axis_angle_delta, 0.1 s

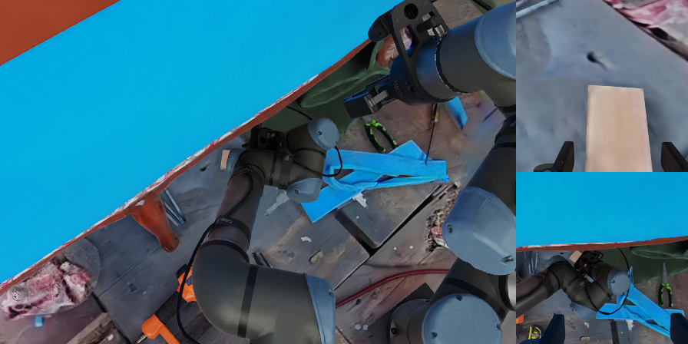R 374 -368 626, 46 -1 -89, -1 -100 0, 87. L 606 -269 38, 47 45 -76, 79 -61 12, 76. Camera 153 0 1268, 30 -21 -93, -57 -82 0

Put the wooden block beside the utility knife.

left position: 0.2 0.1 -0.2; rotation: 0.43 0.44 0.79 0.1
